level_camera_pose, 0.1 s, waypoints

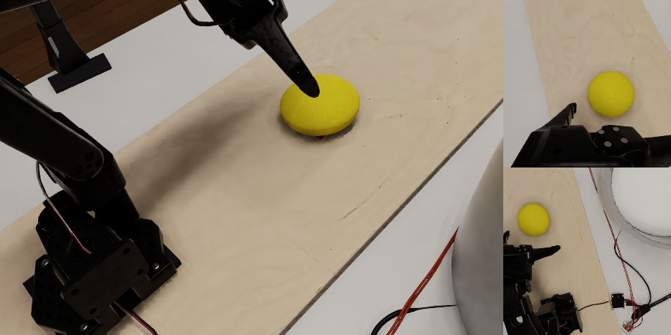R -2 226 341, 38 83 40, 44 21 -87, 103. Camera 312, -9 76 65, 99 11 0
R499556335538583540544521413103

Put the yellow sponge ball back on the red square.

R499556335538584539543521412103
